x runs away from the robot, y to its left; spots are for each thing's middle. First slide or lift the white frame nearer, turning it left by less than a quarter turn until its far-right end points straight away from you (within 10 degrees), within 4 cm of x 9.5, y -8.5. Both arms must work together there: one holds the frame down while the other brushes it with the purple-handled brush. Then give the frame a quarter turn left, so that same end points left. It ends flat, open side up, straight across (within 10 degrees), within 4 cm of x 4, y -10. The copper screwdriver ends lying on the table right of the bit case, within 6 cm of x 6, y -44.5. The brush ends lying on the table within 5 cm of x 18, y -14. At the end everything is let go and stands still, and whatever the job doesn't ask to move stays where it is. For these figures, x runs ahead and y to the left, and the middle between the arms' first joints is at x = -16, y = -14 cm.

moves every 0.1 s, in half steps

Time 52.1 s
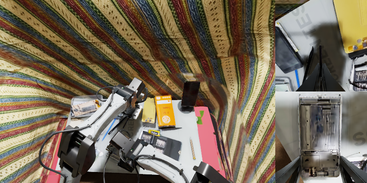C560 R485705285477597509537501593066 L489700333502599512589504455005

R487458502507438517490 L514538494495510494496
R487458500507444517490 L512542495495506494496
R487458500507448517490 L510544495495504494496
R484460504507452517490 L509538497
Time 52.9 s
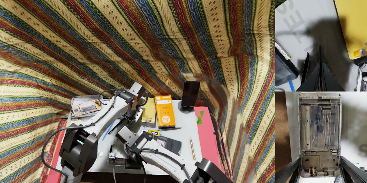C560 R487706283473596497500503600066 L489707333502599511587503452005

R477492508506484514490 L507518496
R481492507506488514490 L506516493
R481492507506492514490 L506516493
R481494507504492514490 L505516491
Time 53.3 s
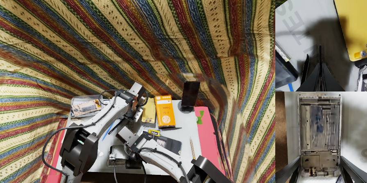C560 R486709284473596497496502600066 L489708334503599511587503452005

R481496507504494514490 L505516491
R484496506505494512490 L505514491
R488498505503494509490 L506512493
R491496503503496509490 L506510493
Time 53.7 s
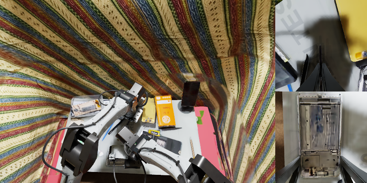C560 R485710284470595497495501600066 L489709333502599511587503452005

R493494502502496507490 L506510493
R496490501502496507490 L504510493
R496488501502496507490 L503506497
R496488501502496507490 L502504499
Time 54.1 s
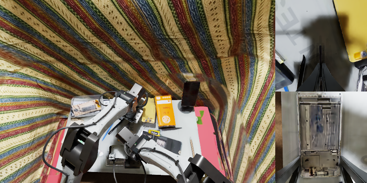C560 R484710284469595498495501600066 L490710332504599509587501451005

R498488501503496505490
R496488501503496505490
R496488501
R496488501
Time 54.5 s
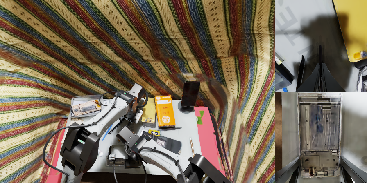C560 R484710284469595497494501600066 L490710332504600509587500451005

R496488501
R496488501
R495490503
R495492503
